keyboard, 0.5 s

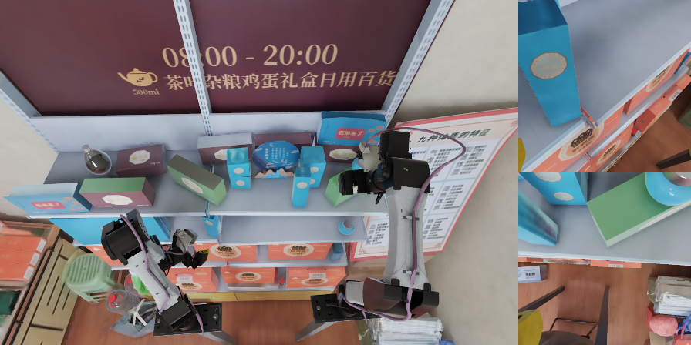R 282 679 418, -4 89 45, 100 0 8, 94. L -261 1053 379, 59 52 61, 76 -10 -65, 94. Camera 1244, -2 83 56, 100 2 0

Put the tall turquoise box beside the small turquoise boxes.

L> d3 f47 w24 i1 q4
